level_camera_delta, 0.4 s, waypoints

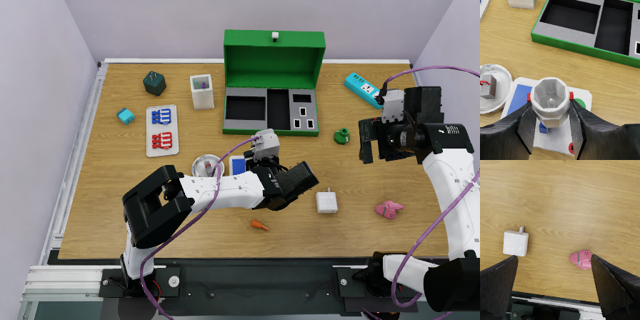R 342 742 447, -11 82 56, 98 0 19, 82. L 44 822 473, -26 30 92, 96 -1 28, 34. Camera 947, 0 87 49, 100 0 0

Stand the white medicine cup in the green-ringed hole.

R499499501500501500501 L536498524515498501466
